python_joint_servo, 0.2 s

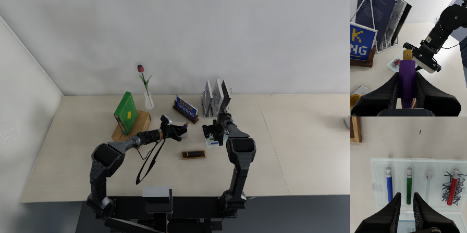R joints 1 118 -75 2 53 -97, 376 -290 28, -1 0 -100, 99 10 -1, 19. L joints -34 115 -62 55 -42 -63, 364 -87 163, 35 -88 -30, -77 -46 45, 22. Camera -100 -24 1043, 53 -2 -85, -2 -100 1
right.servo_j([0.009, 2.063, -1.313, 0.042, 0.919, -1.695])
right.gripper.move(0.019)
left.servo_j([-0.598, 2.001, -1.088, 0.954, -0.735, -1.100])
left.gripper.move(0.022)

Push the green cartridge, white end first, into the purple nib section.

right.servo_j([0.007, 2.052, -1.311, 0.035, 0.917, -1.698])
right.gripper.move(0.020)
left.gripper.move(0.000)
